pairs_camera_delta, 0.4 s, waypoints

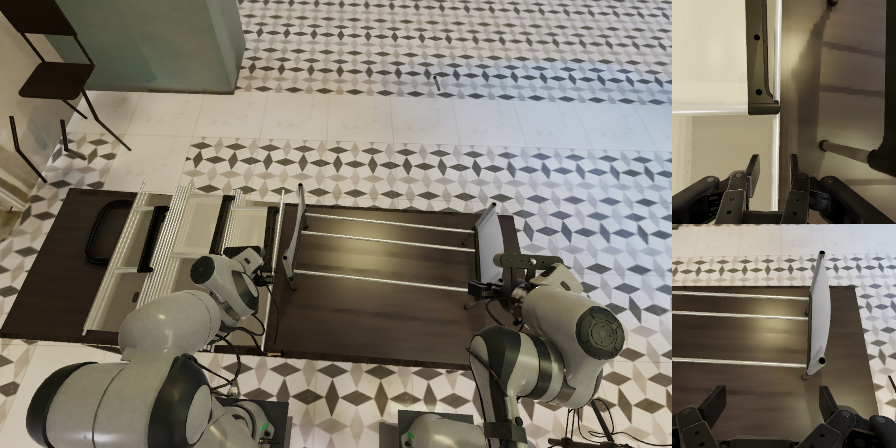R 377 148 822, 3 -2 100, 100 6 -3, 90. L -240 195 1131, 22 25 95, 98 -6 -21, 34. Camera 1175, 2 -48 -88

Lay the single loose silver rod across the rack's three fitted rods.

L: position x=+11 y=+8 z=+59 rotation rx=+0.9 ry=-0.6 rz=+0.4 grip=+1
